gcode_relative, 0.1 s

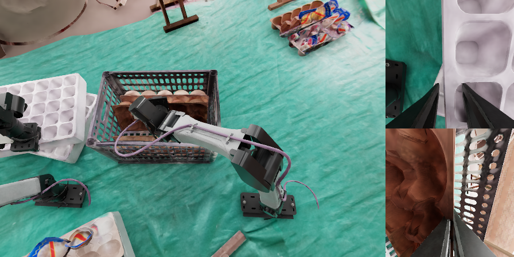R 340 24 174, 80 23 -56, 56 4 82, 3. L 170 497 111, -6 26 -96, 97 23 0, 38. Camera -20 -138 788, 38 4 -92, 5 -100 -2

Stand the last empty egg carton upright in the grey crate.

T1 G91 G1 X0.7 Y-0.1 Z-3.9 A0.1 B-0.1 C0.0 S0.0
T2 G91 G1 X0.0 Y0.0 Z0.0 A-0.1 B-0.1 C0.1 S31.2
